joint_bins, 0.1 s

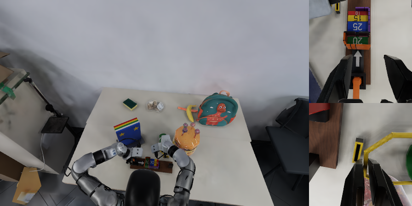R joints -101 -35 99 29 23 31 68, 336 -104 39, -2 -9 -100, 98 20 -4, 5. L joints -103 76 -88 -21 -64 31 -45, 245 56 122, -2 -60 -80, -100 2 1, 40. Camera -78 -38 1030, 64 3 -77, 8 -100 3

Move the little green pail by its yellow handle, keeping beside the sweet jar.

127 127 128 127 128 129 129 0 128 128 128 128 128 128 128 126
